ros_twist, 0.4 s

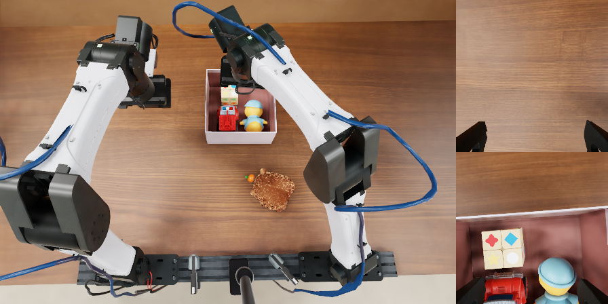R 464 -20 144, 38 -4 -92, -9 -100 1, 67. L 396 211 159, 24 4 -97, 2 -100 -4, 68. Camera 61 29 780, 30 -1 -95, -2 -100 0

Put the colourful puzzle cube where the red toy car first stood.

right_twist: {linear: {x: 0.013, y: 0.029, z: -0.003}, angular: {x: -0.01, y: 0.00, z: 0.07}}
right_gripper: {position: 0.067}
left_twist: {linear: {x: -0.014, y: 0.030, z: -0.003}, angular: {x: 0.00, y: 0.01, z: 0.01}}
left_gripper: {position: 0.070}
